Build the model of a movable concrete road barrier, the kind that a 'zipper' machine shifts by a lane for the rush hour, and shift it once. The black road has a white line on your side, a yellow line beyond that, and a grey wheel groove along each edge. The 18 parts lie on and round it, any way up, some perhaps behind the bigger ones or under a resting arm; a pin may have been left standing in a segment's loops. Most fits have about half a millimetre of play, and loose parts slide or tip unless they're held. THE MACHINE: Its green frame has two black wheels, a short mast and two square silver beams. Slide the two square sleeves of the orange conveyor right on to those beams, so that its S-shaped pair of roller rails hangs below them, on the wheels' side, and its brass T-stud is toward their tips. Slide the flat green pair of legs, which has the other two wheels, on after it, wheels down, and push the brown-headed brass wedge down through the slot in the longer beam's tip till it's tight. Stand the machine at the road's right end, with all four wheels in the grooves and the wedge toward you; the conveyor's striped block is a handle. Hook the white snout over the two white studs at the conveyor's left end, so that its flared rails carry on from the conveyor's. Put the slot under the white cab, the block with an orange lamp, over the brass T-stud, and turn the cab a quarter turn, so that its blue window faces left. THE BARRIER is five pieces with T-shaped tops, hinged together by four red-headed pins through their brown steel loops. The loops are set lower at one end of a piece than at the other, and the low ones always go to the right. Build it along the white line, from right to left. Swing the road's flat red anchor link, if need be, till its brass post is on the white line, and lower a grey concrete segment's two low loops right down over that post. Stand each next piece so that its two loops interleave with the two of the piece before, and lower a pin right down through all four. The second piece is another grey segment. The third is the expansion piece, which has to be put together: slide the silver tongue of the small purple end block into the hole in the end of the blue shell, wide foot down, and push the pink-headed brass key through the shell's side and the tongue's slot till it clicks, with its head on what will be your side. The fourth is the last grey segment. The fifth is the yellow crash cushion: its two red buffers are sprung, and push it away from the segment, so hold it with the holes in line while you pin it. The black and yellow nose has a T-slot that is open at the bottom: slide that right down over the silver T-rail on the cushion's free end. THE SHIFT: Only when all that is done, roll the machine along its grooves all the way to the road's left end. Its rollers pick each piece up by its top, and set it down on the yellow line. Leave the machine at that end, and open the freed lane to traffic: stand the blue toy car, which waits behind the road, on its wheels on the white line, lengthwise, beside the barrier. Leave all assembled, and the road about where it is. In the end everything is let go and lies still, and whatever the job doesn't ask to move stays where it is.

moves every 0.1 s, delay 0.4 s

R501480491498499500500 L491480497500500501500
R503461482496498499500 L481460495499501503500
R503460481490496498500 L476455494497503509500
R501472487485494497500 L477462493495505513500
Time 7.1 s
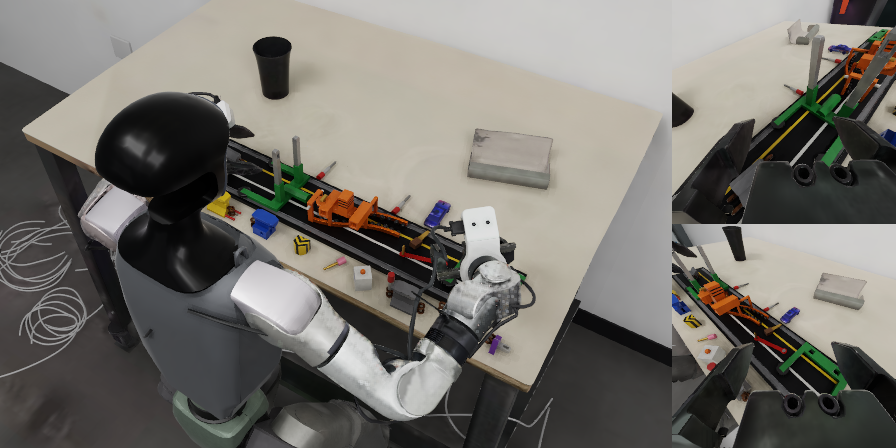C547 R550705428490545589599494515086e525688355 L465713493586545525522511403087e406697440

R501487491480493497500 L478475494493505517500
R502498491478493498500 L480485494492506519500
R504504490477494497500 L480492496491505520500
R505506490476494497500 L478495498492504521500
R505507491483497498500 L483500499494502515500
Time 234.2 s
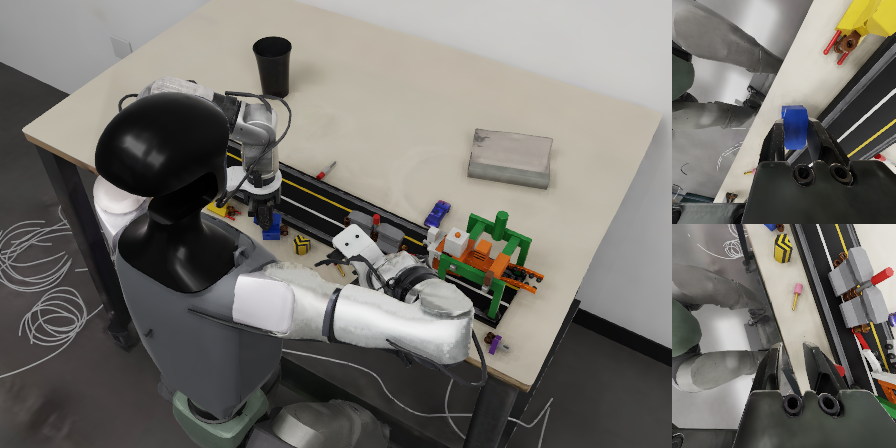C547 R512721417476581554580484558022e531657356 L469725456500600500503500600022e438657455

R530502485495523507500
R534503484496524505500
R538503485497524503500
R541503485497524502500
R529503489497517501500
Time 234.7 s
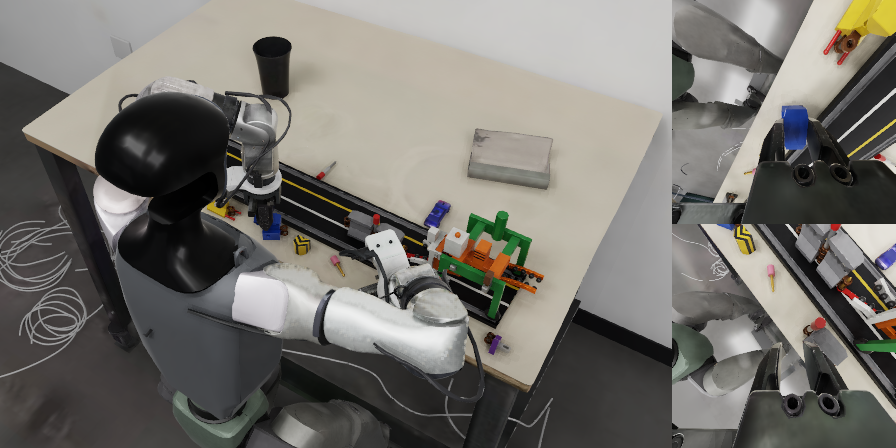C547 R521720412484582555595498530022e528654351 L469725456500600500503500600022e438657455

R530503488498517500500
R534503486498519499500
R532503486498516499500
R533502486498517499500
R536502483498519498500
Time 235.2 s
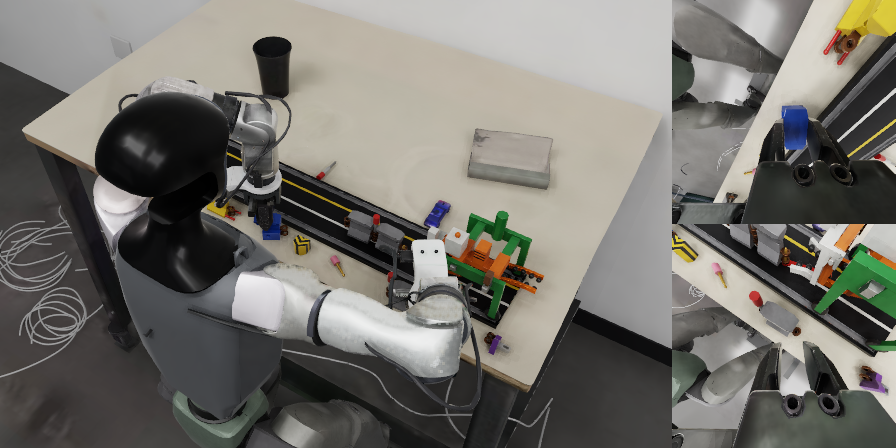C547 R534720408498583556600501503022e526652349 L469725456500600500503500600022e438657455

R530503485498517499500
R528503483497516500500
R526503483497516501500
R525503483497516501500
R518503487498511500500
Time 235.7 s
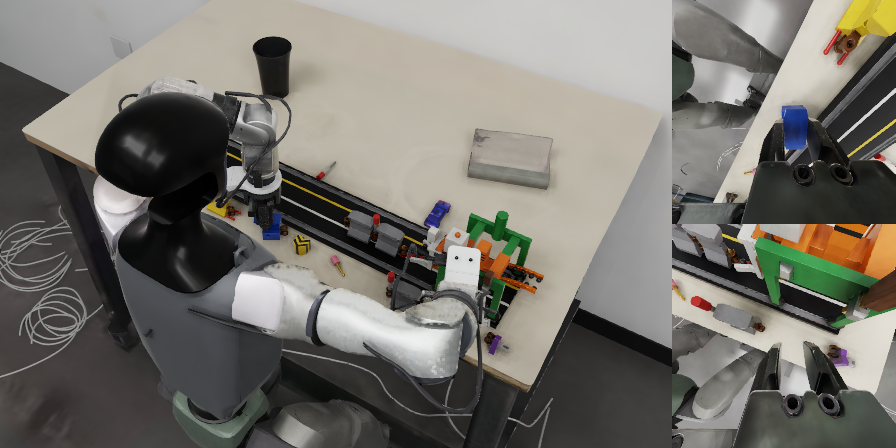C547 R548720404514583554597498478022e526651348 L469725456500600500503500600022e438657455

R514503489498509501500
R512503489498509501500
R512503488497509502500
R510503490497508502500
R510502490498507501500
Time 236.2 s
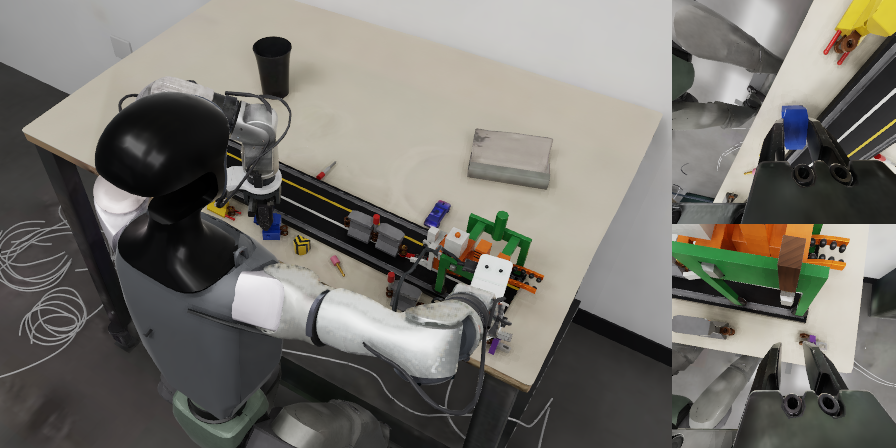C547 R556720399523584550592498461022e526651348 L469725456500600500503500600022e438657455

R509502491498507501500
R510501491498506501500
R509502490498506501500
R506502494499504501500
R503502496
